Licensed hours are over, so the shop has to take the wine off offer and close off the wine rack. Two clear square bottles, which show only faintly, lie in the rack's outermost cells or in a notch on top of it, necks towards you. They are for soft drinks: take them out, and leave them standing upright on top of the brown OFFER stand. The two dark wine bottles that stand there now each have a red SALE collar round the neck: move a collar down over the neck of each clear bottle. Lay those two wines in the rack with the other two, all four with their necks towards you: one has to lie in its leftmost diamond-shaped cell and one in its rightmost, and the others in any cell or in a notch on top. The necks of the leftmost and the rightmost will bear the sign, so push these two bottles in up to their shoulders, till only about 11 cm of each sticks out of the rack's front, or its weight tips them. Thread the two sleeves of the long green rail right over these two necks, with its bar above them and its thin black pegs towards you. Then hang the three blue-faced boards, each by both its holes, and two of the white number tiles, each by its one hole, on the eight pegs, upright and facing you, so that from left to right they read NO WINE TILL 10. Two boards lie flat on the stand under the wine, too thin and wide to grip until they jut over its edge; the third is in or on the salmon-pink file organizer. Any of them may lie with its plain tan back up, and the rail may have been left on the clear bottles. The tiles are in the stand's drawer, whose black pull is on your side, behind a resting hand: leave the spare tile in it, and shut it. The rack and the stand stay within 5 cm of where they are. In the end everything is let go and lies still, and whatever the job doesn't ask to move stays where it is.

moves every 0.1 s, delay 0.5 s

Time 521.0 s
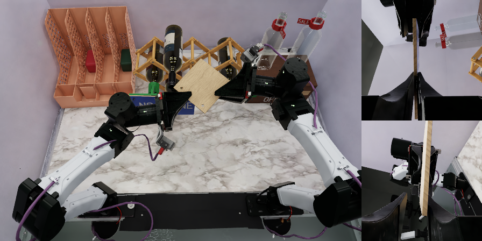C561 R527640353401498515503595532032 L511645351599491510506596526004

R528505495497503499500
R542506492496503499500
R548510490495503499500
R542519491496503497500 L501504501
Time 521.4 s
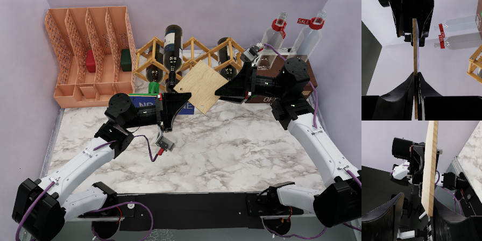C561 R527640353401498515503595532033 L511645351599491510506597526004

R535528496497503497500 L501504501
R522534498506506495510 L501503501
R513539497515509493510 L501502501
R507538496525512491513 L501500499496499501497
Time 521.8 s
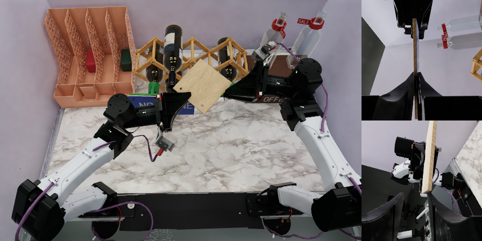C561 R538636351402496518503592538033 L511644350599490510507596527004

R506539497529514489507 L501499498493498502497
R508542504529516488511 L501499496483494504497
R510546511528518487507 L501495493475491506497
R513550515526519485511 L501491492468487507497
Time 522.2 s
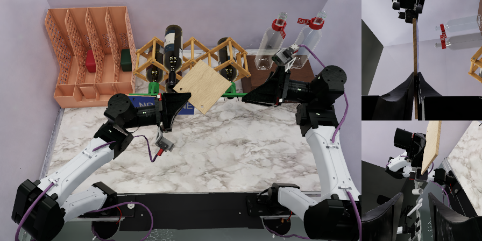C561 R547639348402498520508587549041 L511644350599491510506596526004

R515553516525520484507 L499491494464485508497
R517553516525520482511 L498501497459483510497
R518555516524519481507 L498511500456482512497
R519556516523519479511 L500518502455481513497
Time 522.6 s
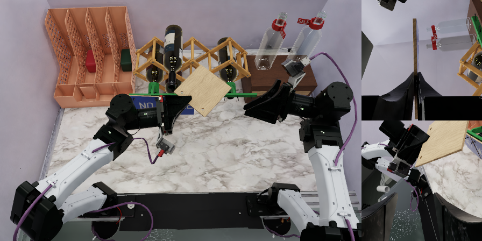C561 R547642340404498526520558579053 L512648348599497512501599512004

R521557515522518477507 L503523504455482514497
R523559515521518476510 L506529506455482515497
R524560514521518474506 L507531506456483514497
R524560513519516474510 L511534507456484513497
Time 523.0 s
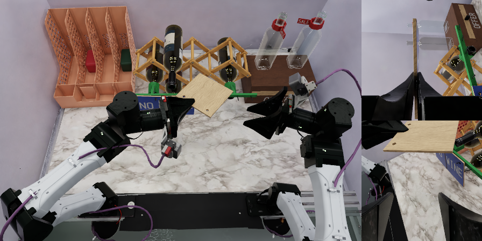C561 R550648339408498538537520591065 L514643344597510521494598479004

R524559512517515474506 L515536508457485512497
R523555512511514477507 L521541511458486512497
R521552512506513480500 L526545514458486512497
R517546511500510486500 L528547516459487511497
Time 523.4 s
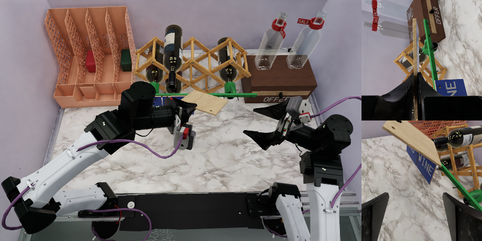C561 R553655338413500549548479585077 L516650345590535526487578439004

R514543511494509491500 L531546515458488510497
R511540511490507495500 L524533517466491506497
R510538510488507498500 L518520519473493503497
R509537509487506499500 L509504518484497500497
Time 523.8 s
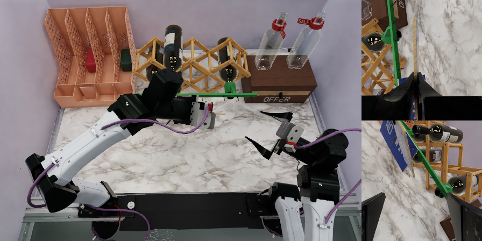C561 R557661338419503558547446570085 L523664350579558520489545411004

R508537508486506500500 L506492517491500497497
R508536508486506500500 L504489511495502496497
R508536508486506500500 L503490505497503496497
R507535508486505501500 L504493500498504497497
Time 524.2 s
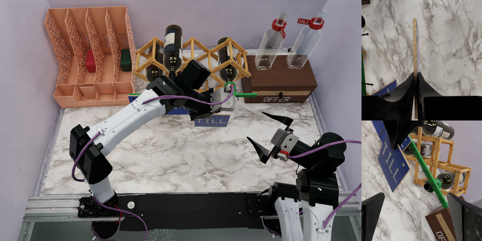C561 R559663339421505561545438564085 L531681357568573506499510401004

R507535508486505501500 L505493499498504497497
R507535508486505501500 L506493500499504496497
R507535508486505501500 L506493500500503496497
R507535508486505501500 L505493500500503496497
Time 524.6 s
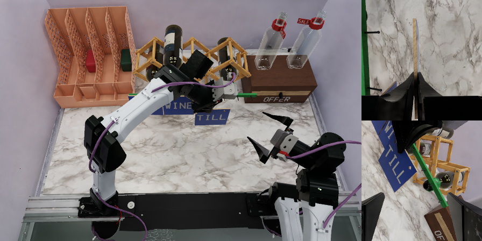C561 R559663339421505561545437564085 L531681362568573504502504400004

R507535508486505501500 L505493500500503496497
R508535508486505501500 L505493500500503496497
R508535508486505500500 L505493500500503496497
R507531507487505500500 L505493500500503496497
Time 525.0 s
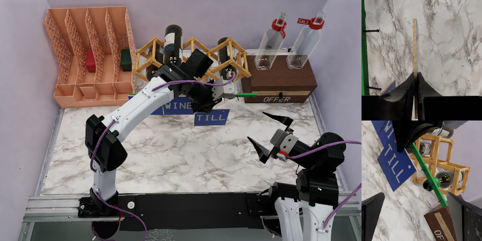C561 R559663339421505561545437564085 L531681362567574503502502400004

R505525505489504500500 L505493501500503496497
R504524505490503501500 L504493502501502497497
R504523505490503501500 L503495503501502498497
R504523505490503501500 L503497503
R504522504491503501500 L502498502
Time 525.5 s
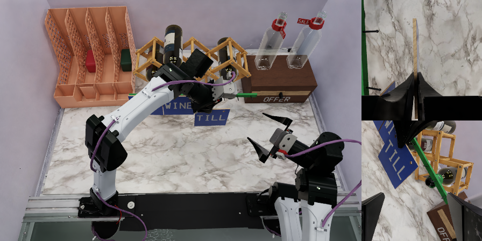C561 R560666340422507562546439565085 L531681361568573502501501400004

R504522504491503501500 L501500502
R503522504491503501500
R504522504491503501500
R504521504491503501500
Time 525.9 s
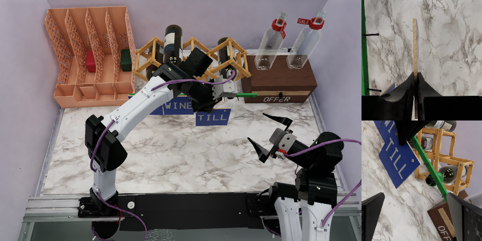C561 R560666340422508563546440565085 L532679361570572501501501400004

R504521504491503501500
R503521504491503501500
R503521504491503500500
R504521504491503501500
R504521504491503501500
R503521504491502501500
